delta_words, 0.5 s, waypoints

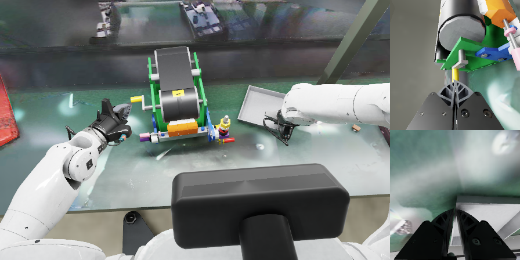R 319 846 526, 9 94 34, -97 0 26, 6. L -207 696 490, 37 33 87, 6 93 -37, 0. Camera 872, 0 87 50, 100 0 0

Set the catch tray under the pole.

R left 8 up 2 near 22 tipaway 1 close 6 L left 1 up 1 tipaway 0
